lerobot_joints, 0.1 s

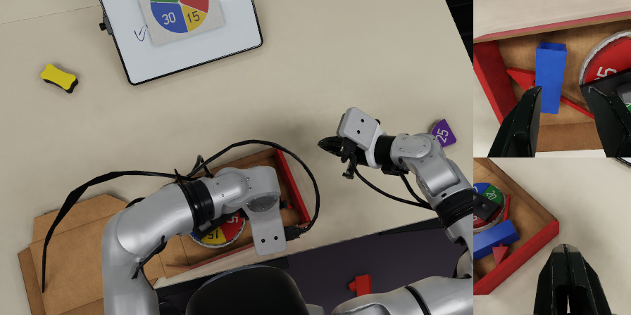R joints -11 -90 14 -1 63 15 47, 295 -215 121, 49 65 -58, 79 -61 -2, 0. L joints -106 11 -93 16 -5 -13 -70, 220 -76 78, -3 -3 -100, 8 100 -4, 38. Camera 63 10 929, 29 -8 -95, -27 -96 0
{"right_j1.pos": -11.1, "right_j2.pos": -90.0, "right_j3.pos": 13.9, "right_j4.pos": -1.0, "right_j5.pos": 63.1, "right_j6.pos": 14.9, "right_j7.pos": 46.7, "right_grip.pos": 0, "left_j1.pos": -106.1, "left_j2.pos": 10.7, "left_j3.pos": -92.6, "left_j4.pos": 15.9, "left_j5.pos": -5.3, "left_j6.pos": -13.4, "left_j7.pos": -69.7, "left_grip.pos": 46}

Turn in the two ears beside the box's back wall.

{"right_j1.pos": -11.1, "right_j2.pos": -90.0, "right_j3.pos": 13.9, "right_j4.pos": -1.0, "right_j5.pos": 63.1, "right_j6.pos": 14.9, "right_j7.pos": 46.7, "right_grip.pos": 0, "left_j1.pos": -102.7, "left_j2.pos": 22.1, "left_j3.pos": -90.1, "left_j4.pos": 8.9, "left_j5.pos": -11.5, "left_j6.pos": -5.3, "left_j7.pos": -68.6, "left_grip.pos": 38}
